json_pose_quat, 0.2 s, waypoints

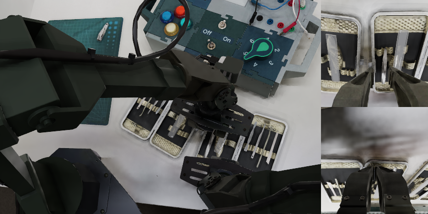R 73 0 16, 30 1 -95, 21 97 8, 0. L 148 25 41, -12 5 -99, -36 -93 -1, 18. Camera -4 -1 712, 28 19 -94, 5 -98 -18
{"right": {"position": [0.073, 0.000, 0.016], "rotation": [0.151, 0.113, 0.982, 0.024], "gripper": 0.000}, "left": {"position": [0.148, 0.025, 0.041], "rotation": [0.015, -0.981, 0.181, 0.064], "gripper": 0.018}}

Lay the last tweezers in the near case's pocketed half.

{"right": {"position": [0.074, -0.003, 0.013], "rotation": [0.151, 0.114, 0.982, 0.020]}, "left": {"position": [0.159, 0.065, 0.056], "rotation": [0.011, -0.983, 0.169, 0.064], "gripper": 0.026}}
